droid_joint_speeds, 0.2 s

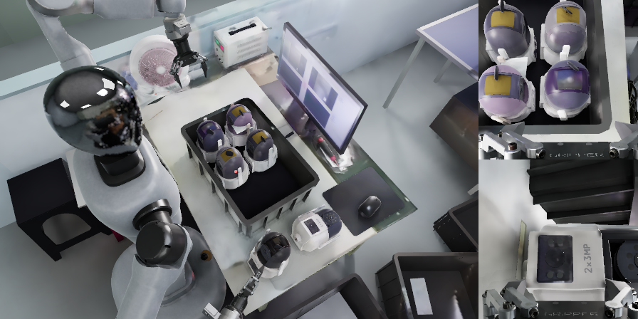R joints -131 51 43 103 -66 25 33, 244 -309 72, 85 46 -26, 29 0 96, 88. L joints 64 51 -12 -105 -70 -6 72, 334 342 408, 2 -37 -93, -100 -5 0, 101. Camera 32 -534 1346, 26 45 -85, 87 -49 0

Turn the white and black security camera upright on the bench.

[-0.01, -0.01, 0.00, 0.00, 0.01, 0.00, 0.00, 0.53, 0.00, 0.00, 0.00, 0.00, 0.00, 0.00, 0.00, 0.00]
